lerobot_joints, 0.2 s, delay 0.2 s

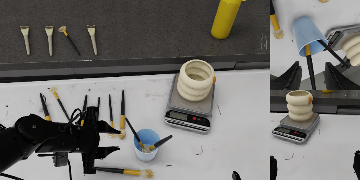R joints 3 1 3 -2 19 1, 178 -292 145, 95 5 -31, 6 -100 4, 100. L joints -29 85 -48 -62 32 -65, 272 35 149, 27 -66 -70, 91 -5 40, 31. Camera 8 -8 717, 59 -2 -81, -4 -100 0
{"right_j1.pos": 3.4, "right_j2.pos": 0.8, "right_j3.pos": 3.5, "right_j4.pos": -2.3, "right_j5.pos": 19.2, "right_j6.pos": 1.2, "right_grip.pos": 100, "left_j1.pos": -29.1, "left_j2.pos": 84.7, "left_j3.pos": -48.3, "left_j4.pos": -61.8, "left_j5.pos": 31.9, "left_j6.pos": -65.0, "left_grip.pos": 31}

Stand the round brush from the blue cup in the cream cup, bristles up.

{"right_j1.pos": 3.4, "right_j2.pos": 0.8, "right_j3.pos": 3.5, "right_j4.pos": -2.3, "right_j5.pos": 19.2, "right_j6.pos": 1.2, "right_grip.pos": 100, "left_j1.pos": -32.5, "left_j2.pos": 88.5, "left_j3.pos": -54.1, "left_j4.pos": -71.3, "left_j5.pos": 37.8, "left_j6.pos": -68.5, "left_grip.pos": 30}
